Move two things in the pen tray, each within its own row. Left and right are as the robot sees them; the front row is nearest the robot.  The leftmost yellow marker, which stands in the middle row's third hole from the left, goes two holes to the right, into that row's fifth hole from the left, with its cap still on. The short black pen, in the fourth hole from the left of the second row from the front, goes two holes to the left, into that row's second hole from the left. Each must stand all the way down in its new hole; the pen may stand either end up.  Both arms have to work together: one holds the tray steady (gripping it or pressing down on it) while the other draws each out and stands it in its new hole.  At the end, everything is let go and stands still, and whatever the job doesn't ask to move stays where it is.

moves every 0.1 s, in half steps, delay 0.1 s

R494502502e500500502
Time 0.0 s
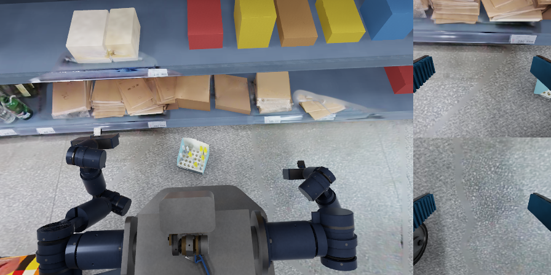C567 R597786325497596528600502503092e622767270 L385760361496581558600500508092e391760292

R473506511498500506500e496500510
R445512521497498512500e491498520
R419516528495496516500e487498527
R393522527491494520500e482496535
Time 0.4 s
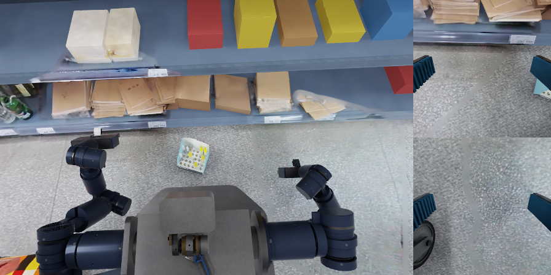C567 R589788327492596527600507505092e621766272 L385760361496581558600500508092e391760292

R371524524489496525500e480494541
R353526517485498529500e478490545
R342528506479500529500e475486553
R336528492471504529500e471482559
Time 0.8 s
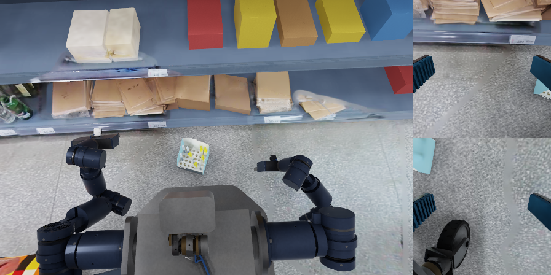C567 R560794331473595516596527505092e617765280 L385760361496581558600500508092e391760292

R335526482465508528500e467480561
R339524474461514526500e465476560
R347524469457522522500e465472560
R359522471453528518500e465468560
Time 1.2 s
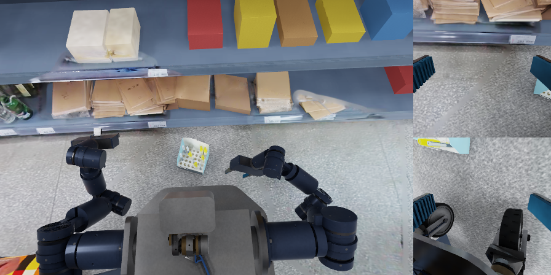C567 R526800326454589494588545486092e611760293 L385760361496581558600500508092e391760292

R371524480449534512500e461462562
R390524495450542508500e461460556
R401524513452550504500e461458552
R416526536456554500500e462456550
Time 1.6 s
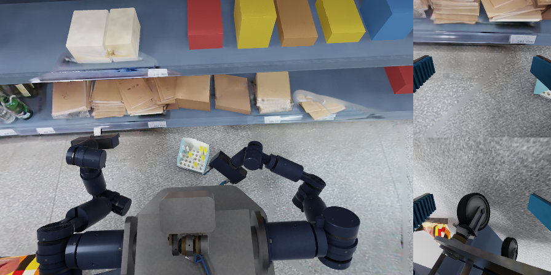C567 R499806322443579477574538445092e603752305 L385760361496581558600500508092e391760292

R429528561458560498500e460454546
R444528585464564496500e462454542
R459524606470564497500e464454538
R472518621476564499500e466456532
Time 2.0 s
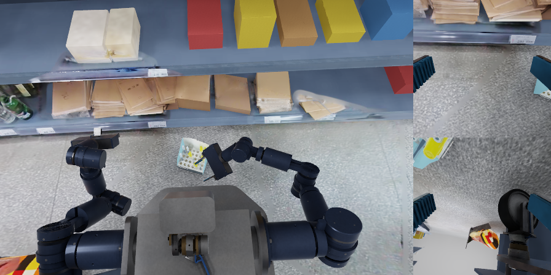C567 R485814339433573484534511407092e595742315 L385760361496581558600500508092e391760292

R486510631484564501500e471458529
R498504636488560501500e473462525
R508496631492552504500e473466519
R510488617496544504500e477470515
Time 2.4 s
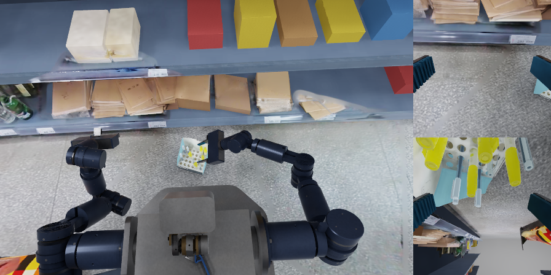C567 R484816363430572504495501400092e590735320 L385760361496581558600500508092e391760292

R511484599500536504500e483476511
R509484568502524504500e490484508
R506490542502514502500e494490506
R501494518e496496502
